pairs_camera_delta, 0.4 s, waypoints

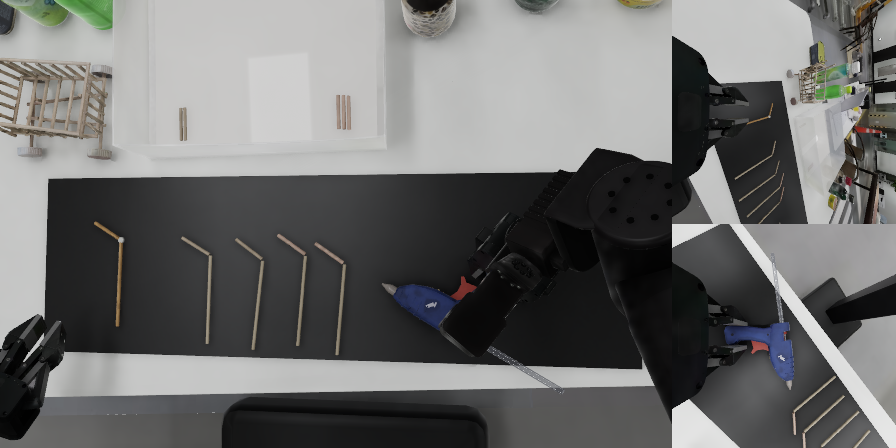R 190 63 814, -4 28 96, -76 -63 15, 32. L -349 131 818, 30 -68 67, 95 26 -16, 21. Camera 862, -16 -5 -99

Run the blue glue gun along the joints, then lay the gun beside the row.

R: position x=+0 y=+0 z=+1 rotation rx=+0.1 ry=-0.1 rz=+0.0 grip=+20 | L: position x=+0 y=+0 z=+0 grip=+1
